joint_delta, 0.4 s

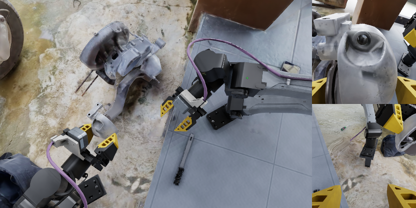R joints 48 44 35 -18 -53 -26, 59 -76 418, -24 93 -28, 96 26 6, 46. L joints -64 29 28 -14 -3 -21, 122 104 415, 46 -85 -26, -78 -53 33, 64. Camera 1 2 976, 21 -11 -97, -48 -88 0

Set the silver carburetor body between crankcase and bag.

R654507558249651395501 L607534557352465364459
